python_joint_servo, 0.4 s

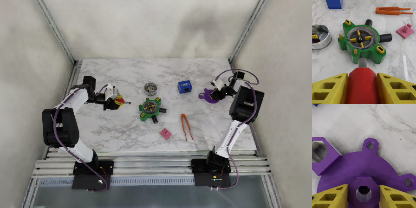R joints -21 122 84 -38 -32 -64, 443 -393 26, 40 41 -82, 71 -70 0, 32. L joints 3 94 62 -47 60 76, 312 168 149, 12 -87 -48, -99 -14 1, 30. Camera -171 -4 943, 51 -2 -86, -1 -100 1
right.servo_j([-0.367, 2.129, 1.467, -0.662, -0.554, -1.115])
right.gripper.move(0.032)
left.servo_j([0.057, 1.635, 1.086, -0.828, 1.052, 1.332])
left.gripper.move(0.030)

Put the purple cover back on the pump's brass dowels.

right.servo_j([-0.363, 2.093, 1.519, -0.750, -0.560, -1.109])
right.gripper.move(0.000)
left.gripper.move(0.000)
